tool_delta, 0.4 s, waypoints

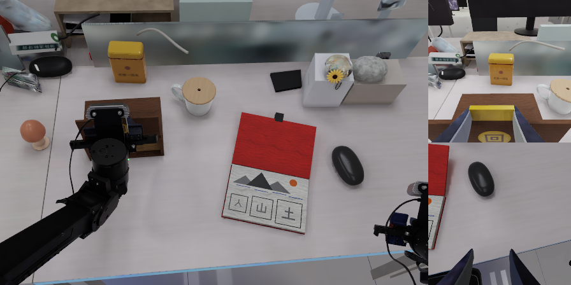R 430 695 233, 10 77 64, 99 0 -15, 39. L -167 672 446, -12 19 98, 99 1 12, 44. Camera 865, 6 86 50, 100 -7 0

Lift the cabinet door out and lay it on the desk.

R500500500500500500501 L497495495500498500456
